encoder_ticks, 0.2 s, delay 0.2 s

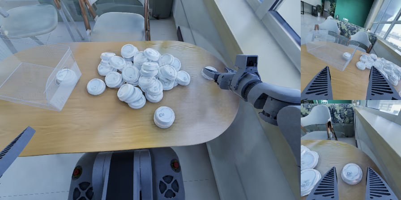R joints -69 -33 12 -104 34 -54 1, 662 -423 60, 82 -1 -57, -1 -100 0, 90. L joints 141 -16 -8 -168 -17 32 -11, 358 250 186, 93 -2 -35, 10 -94 32, 119. Camera 254 -87 545, 48 -5 -88, -6 -100 3
1261,1671,2180,866,2430,1438,2064,90,3651,1861,1954,131,1855,2410,1924,119

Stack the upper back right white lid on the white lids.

1281,1672,2158,906,2417,1464,2073,91,3651,1861,1954,131,1855,2410,1924,119
